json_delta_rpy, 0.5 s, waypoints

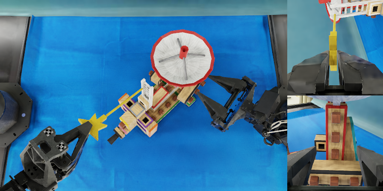R 53 -159 148, 58 81 0, 81 -58 1, 51. L -100 109 329, 66 -64 -39, -27 27 -92, 8. Camera -174 -5 791, 30 2 -95, 2 -100 -2

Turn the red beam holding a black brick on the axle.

{"right": {"position": {"x": 29.9, "y": 46.1, "z": -3.3}, "rotation": {"roll": -0.3, "pitch": 0.8, "yaw": -0.2}, "grip": 0.74}, "left": {"position": {"x": -0.3, "y": 0.1, "z": -0.1}, "rotation": {"roll": 0.0, "pitch": 0.1, "yaw": 0.0}, "grip": 0.00}}
